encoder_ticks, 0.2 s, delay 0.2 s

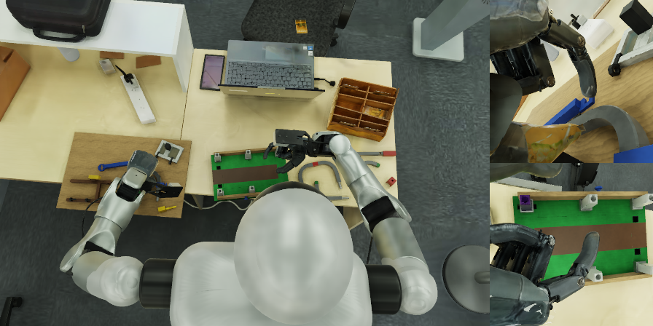R joints -52 -11 42 -63 -16 49 22, 372 -30 192, -65 62 -43, 75 58 -31, 55, tips 24 100 131, 18 160 138, 2 107 74, -19 110 78, -39 109 74. L joints -19 37 -27 -83 -70 -22 0, 381 394 39, 4 35 -94, -99 13 1, 30, tips 55 -111 115, 58 -147 129, 28 -105 67, 7 -114 72, -12 -119 68. Camera -21 46 1323, 33 1 -94, 3 -100 0
1460,1924,2529,1332,1864,2606,2297,55,24,100,131,18,160,138,2,107,74,-19,110,78,-39,109,74,1833,2470,1742,1099,1246,1794,2051,30,55,-111,115,58,-147,129,28,-105,67,7,-114,72,-12,-119,68

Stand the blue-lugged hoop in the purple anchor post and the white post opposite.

1460,1924,2529,1332,1864,2606,2297,60,24,100,130,18,160,138,2,107,74,-19,110,78,-39,109,74,1800,2469,1710,1149,1255,1827,2029,28,55,-111,115,58,-147,129,28,-105,67,7,-114,72,-12,-119,68
